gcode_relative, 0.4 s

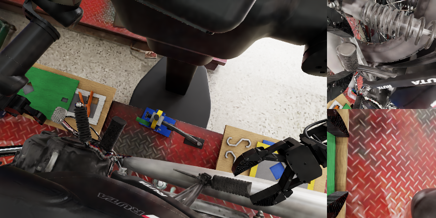R 316 -510 121, 34 0 -94, 1 -100 0, 105. L 281 239 440, 71 -64 -29, -61 -77 20, 73. Camera 246 31 926, -16 -5 -99, -30 95 0

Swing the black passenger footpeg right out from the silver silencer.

T1 G91 G1 X-13.9 Y0.0 Z-5.9
T2 G91 G1 X-41.5 Y-19.4 Z-4.8 A2.6 B-2.7 C-9.7 S74.2
